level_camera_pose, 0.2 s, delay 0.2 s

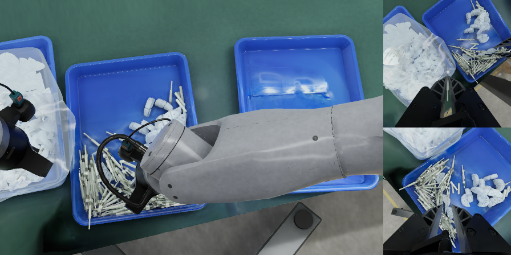R -83 824 221, -29 94 18, 52 0 85, 18. L -265 754 231, 8 99 14, 88 0 -48, 3. Camera 887, 0 93 36, 100 0 0
R479706305471594518552500585018 L434688308508599514588500452003

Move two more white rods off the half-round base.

R478711306471594518552500585018 L434688308508599514588500452000
